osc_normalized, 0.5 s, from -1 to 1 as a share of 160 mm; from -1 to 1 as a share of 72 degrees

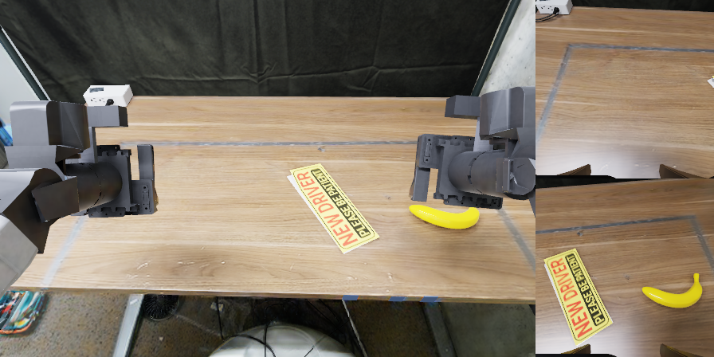R 352 -262 209, 72 -7 -69, -12 -99 -3, 74. L 341 251 220, 76 1 -65, 1 -100 1, 74. Camera 10 23 621, 69 0 -73, -1 -100 -1

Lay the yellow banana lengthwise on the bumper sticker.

[0.240, -0.280, -0.250, 0.088, 0.085, -0.424, -1.00, 0.000, 0.000, 0.000, 0.000, 0.000, 0.000, -1.00]
